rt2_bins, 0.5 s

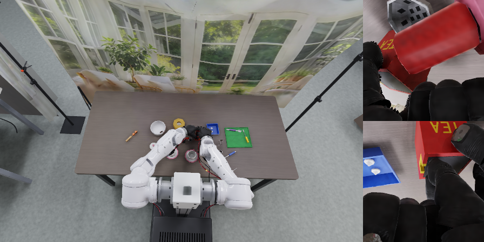R 497 -110 75, 37 61 -70, -86 51 0, 0, tips 25 -137 185, 19 -148 181, -3 -123 118, 10 -123 107, 24 -121 99. L 496 -89 39, -25 -69 -68, 96 -9 -27, 51, tips -34 107 201, -29 172 200, -28 122 116, -12 121 111, 6 120 103. Camera -155 36 1408, 49 -1 -87, 2 -100 2

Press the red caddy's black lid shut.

0 124 102 151 125 128 142 145 112 144 139 120 111 139 128 128 128 128 128 128 128 128 128 128 131 133 128 128 128 60 120 121 128 122 136 129 128 128 128 128 128 128 128 128 128
